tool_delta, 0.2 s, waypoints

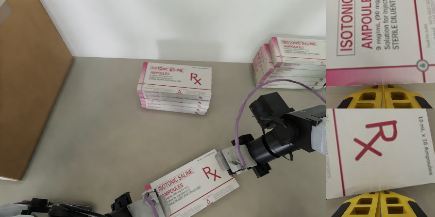R 168 518 95, -49 86 -17, -34 -1 94, 0. L -53 514 -14, 51 83 24, 43 0 -90, 0. Camera 560, -3 88 47, 100 4 0

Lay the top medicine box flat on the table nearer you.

R504489524504510499500 L533512513499520492500
